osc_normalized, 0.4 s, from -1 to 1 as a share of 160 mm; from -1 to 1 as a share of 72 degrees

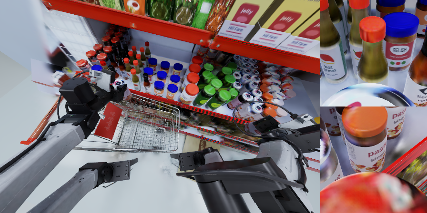R 106 -541 167, 40 -76 -51, -89 -46 -1, 72. L 374 143 191, 86 -40 -33, -42 -91 -1, 56. Camera 57 1 555, 44 -10 -89, -12 -99 6

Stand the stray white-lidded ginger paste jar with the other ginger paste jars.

[-0.242, -0.623, -0.025, 0.022, 0.000, -0.028, 0.38, -0.399, -0.417, 0.014, -0.013, 0.017, -0.412, 0.68]
